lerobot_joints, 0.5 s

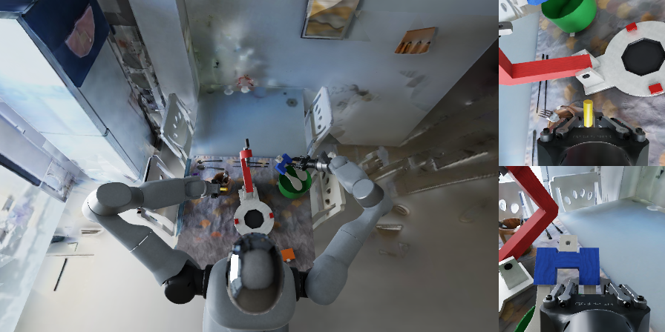R joints 39 56 -127 63 105 18 -43, 664 -211 190, 41 71 -58, 87 -49 1, 33. L joints 112 46 -50 -118 -61 15 11, 472 148 203, 39 -36 -85, -91 -1 -41, 14. Camera -87 26 1425, 50 -1 -87, 3 -100 2
{"right_j1.pos": 38.9, "right_j2.pos": 55.6, "right_j3.pos": -127.1, "right_j4.pos": 63.0, "right_j5.pos": 104.8, "right_j6.pos": 17.9, "right_j7.pos": -43.2, "right_grip.pos": 32, "left_j1.pos": 111.7, "left_j2.pos": 46.0, "left_j3.pos": -50.1, "left_j4.pos": -118.0, "left_j5.pos": -60.6, "left_j6.pos": 15.0, "left_j7.pos": 10.6, "left_grip.pos": 14}

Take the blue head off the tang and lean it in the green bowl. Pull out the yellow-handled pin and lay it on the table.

{"right_j1.pos": 30.3, "right_j2.pos": 56.5, "right_j3.pos": -125.2, "right_j4.pos": 57.4, "right_j5.pos": 104.1, "right_j6.pos": 20.9, "right_j7.pos": -43.1, "right_grip.pos": 0, "left_j1.pos": 116.6, "left_j2.pos": 51.2, "left_j3.pos": -51.8, "left_j4.pos": -116.2, "left_j5.pos": -61.8, "left_j6.pos": 22.1, "left_j7.pos": 10.9, "left_grip.pos": 0}
